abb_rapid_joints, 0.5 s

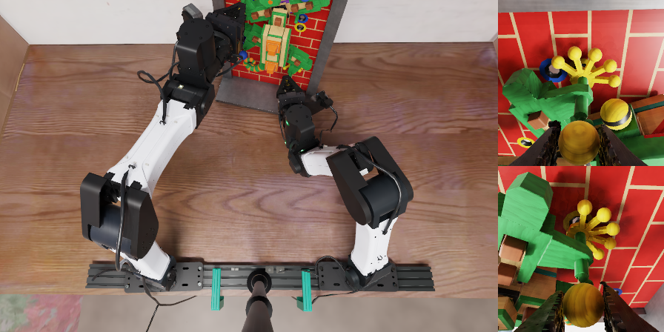R joints 26 116 51 60 20 88, 503 -79 148, 99 8 -9, -8 -9 -99, 23. L joints -21 102 85 13 6 -89, 532 44 361, 91 -42 -6, 4 -5 100, 23. Camera 0 21 873, 34 1 -94, 0 -100 -1
T_ROB_R: MoveAbsJ [26.5,116.4,51.2,60.4,20.3,87.9], vmax, fine, tool0;
T_ROB_R: g_MoveTo 23.3;
T_ROB_L: MoveAbsJ [-20.8,101.6,84.9,13.0,6.0,-89.2], vmax, fine, tool0;
T_ROB_L: g_MoveTo 22.9;

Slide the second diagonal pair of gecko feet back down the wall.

T_ROB_R: MoveAbsJ [24.0,117.8,54.2,60.1,21.4,87.7], vmax, fine, tool0;
T_ROB_R: g_MoveTo 12.0;
T_ROB_L: MoveAbsJ [-20.0,105.5,87.7,14.2,5.5,-89.3], vmax, fine, tool0;
T_ROB_L: g_MoveTo 12.3;
